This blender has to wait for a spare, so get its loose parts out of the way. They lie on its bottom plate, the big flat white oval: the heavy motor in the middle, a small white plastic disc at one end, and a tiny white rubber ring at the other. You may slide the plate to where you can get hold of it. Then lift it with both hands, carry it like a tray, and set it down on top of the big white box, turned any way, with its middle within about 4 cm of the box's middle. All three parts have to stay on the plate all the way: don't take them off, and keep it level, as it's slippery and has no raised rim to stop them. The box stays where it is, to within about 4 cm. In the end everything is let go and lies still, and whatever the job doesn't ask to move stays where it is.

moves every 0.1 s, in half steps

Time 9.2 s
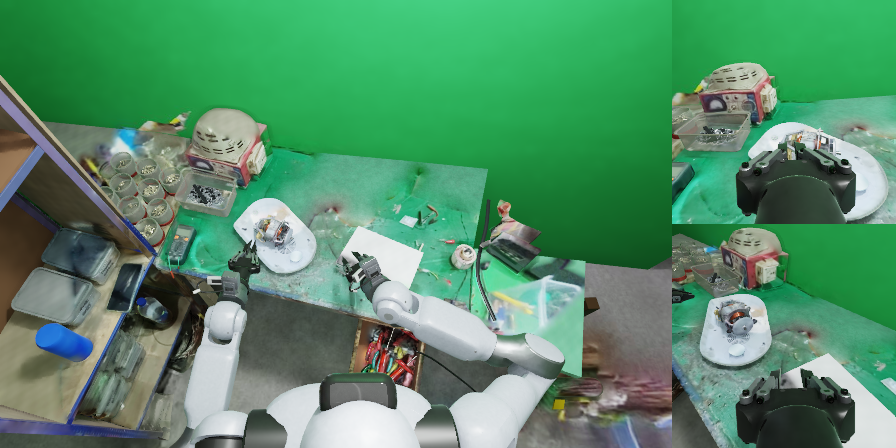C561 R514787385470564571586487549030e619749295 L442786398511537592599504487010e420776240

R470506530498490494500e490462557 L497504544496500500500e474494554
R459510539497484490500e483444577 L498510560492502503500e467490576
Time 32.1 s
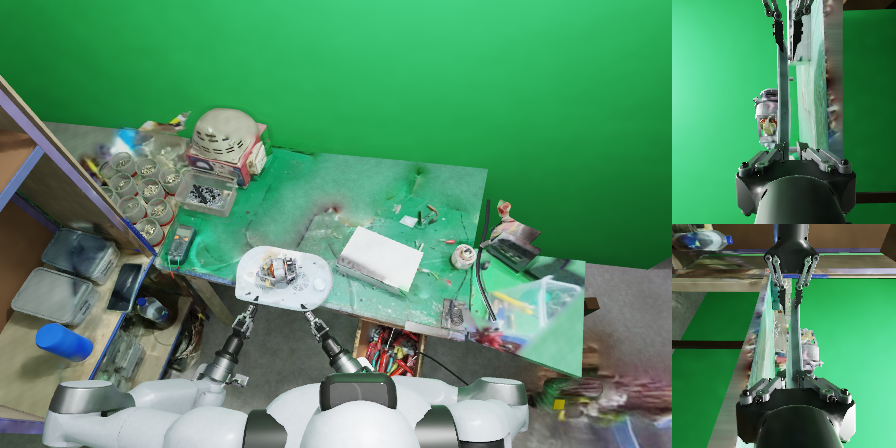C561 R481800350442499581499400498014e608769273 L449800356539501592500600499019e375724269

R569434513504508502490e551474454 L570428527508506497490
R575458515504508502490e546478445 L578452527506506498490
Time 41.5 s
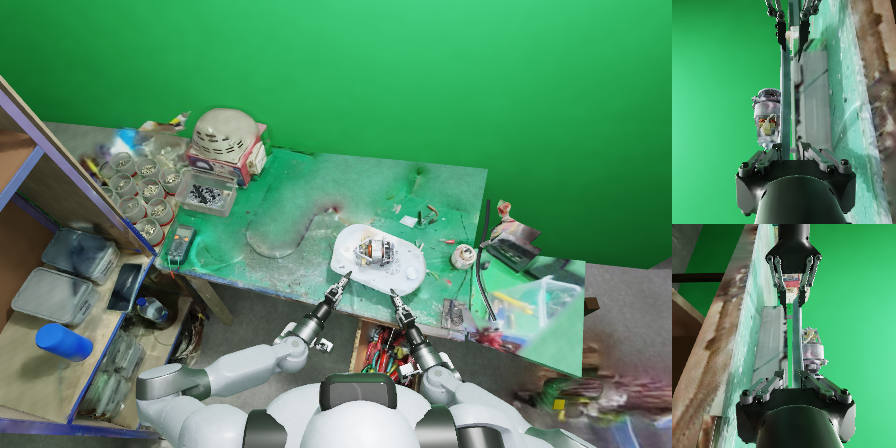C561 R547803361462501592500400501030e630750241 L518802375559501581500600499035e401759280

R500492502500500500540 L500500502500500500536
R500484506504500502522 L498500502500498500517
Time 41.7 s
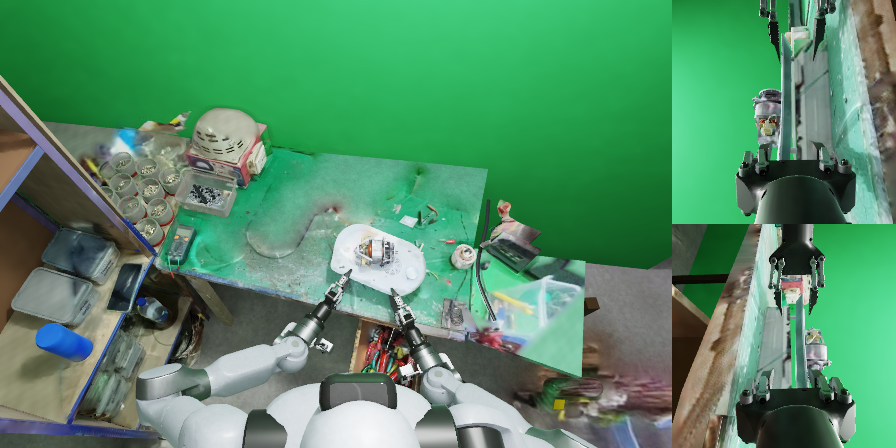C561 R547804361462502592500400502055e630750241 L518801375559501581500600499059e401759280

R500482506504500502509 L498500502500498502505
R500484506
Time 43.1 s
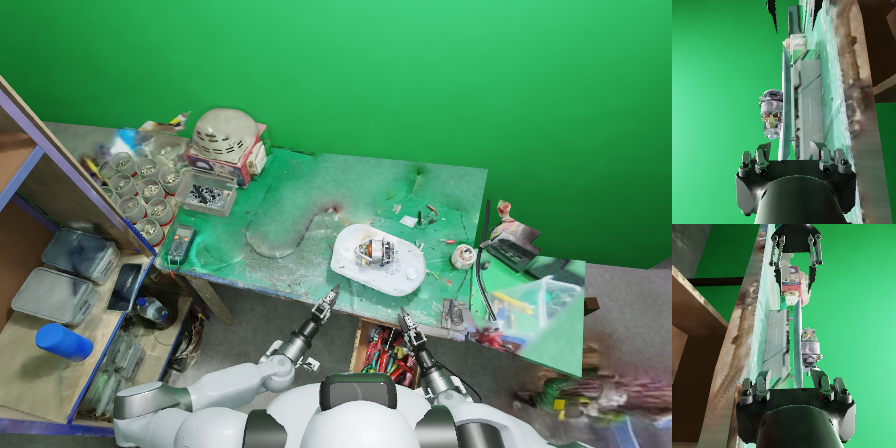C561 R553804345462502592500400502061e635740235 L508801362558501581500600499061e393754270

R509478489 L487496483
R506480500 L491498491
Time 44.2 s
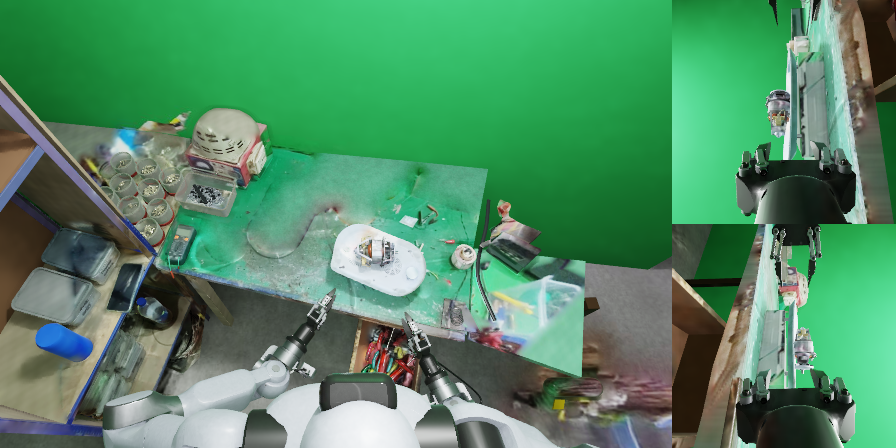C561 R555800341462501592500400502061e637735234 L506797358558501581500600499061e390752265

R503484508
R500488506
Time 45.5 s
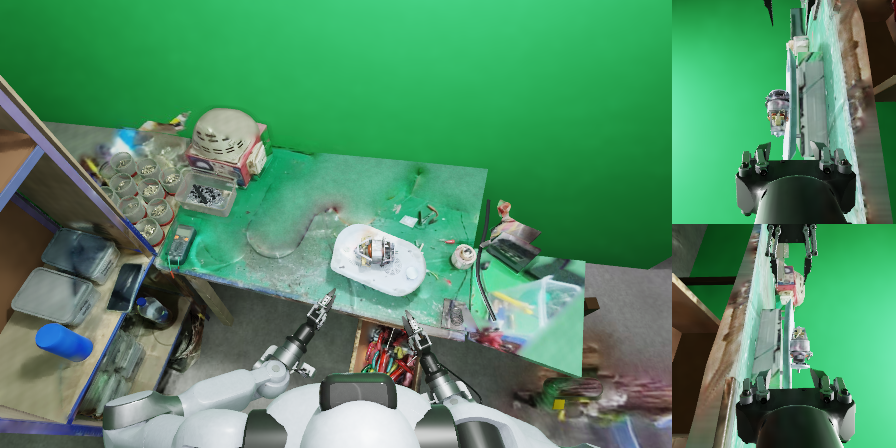C561 R555799342462500593500400500061e637735235 L505798358558501581500600499061e390752265

hold
hold
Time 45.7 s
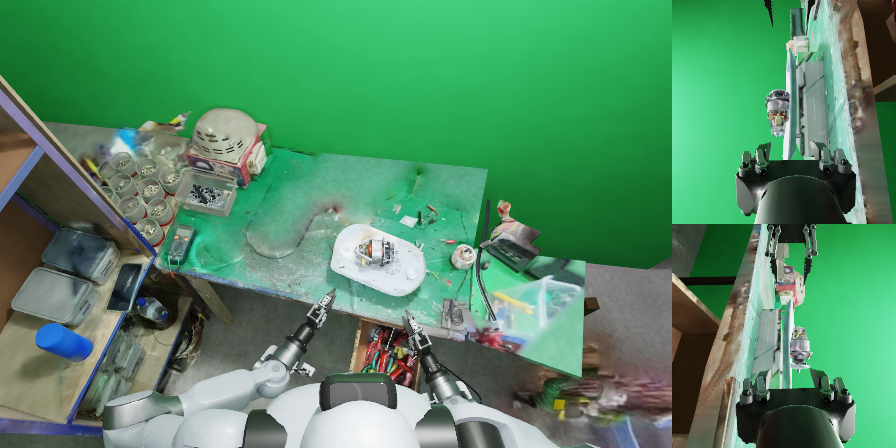C561 R555799342462500593500400500061e637735235 L505798358558501581500600499061e390752265

hold
hold
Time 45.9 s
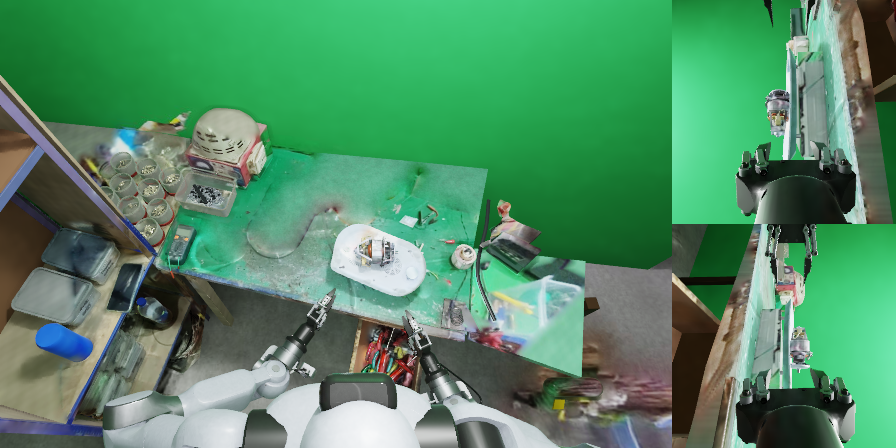C561 R555799342462500593500400500061e637735235 L505798358558501581500600499061e390752265

hold
hold
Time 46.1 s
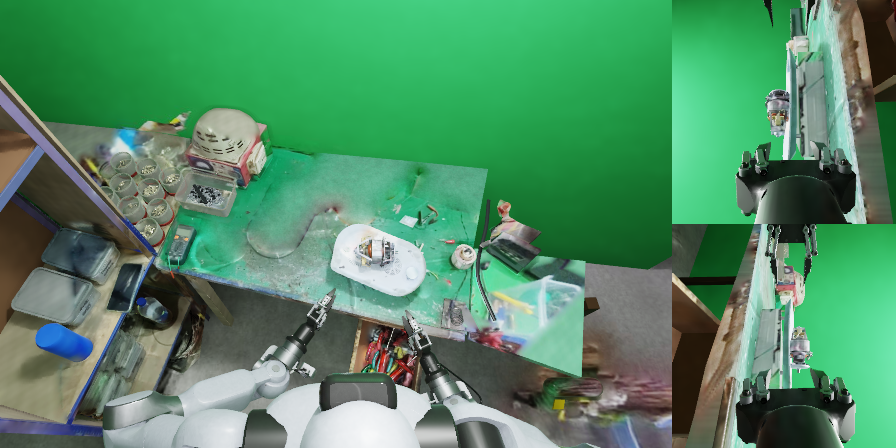C561 R555798342462500593500400500061e637735235 L505798358558501581500600499061e390752265

hold
hold
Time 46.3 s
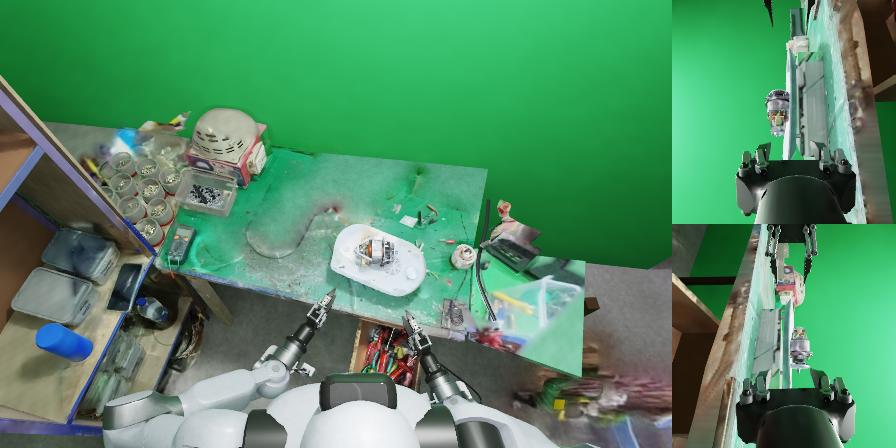C561 R555798342462500593500400500061e637735235 L505798358558501581500600499061e390752265

hold
hold
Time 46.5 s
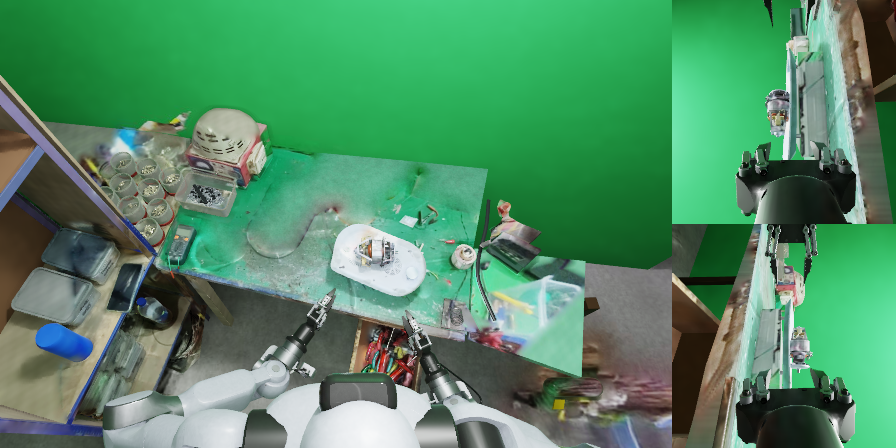C561 R555798342462500593500400500061e637735235 L505798358558501581500600499061e390752265

done
